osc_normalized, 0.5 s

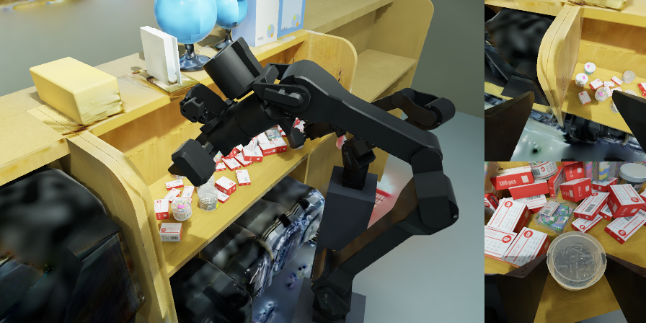R 214 -362 45, 65 -40 -64, -53 -85 0, 52. L 297 241 345, 77 1 -64, 0 -100 -1, 86. Camera 35 667 697, 28 -75 -60, -94 -35 0

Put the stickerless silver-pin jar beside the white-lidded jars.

[0.087, 0.075, 0.326, -0.001, 0.000, 0.069, -0.08, 0.000, 0.000, 0.000, 0.000, 0.000, 0.000, -1.00]
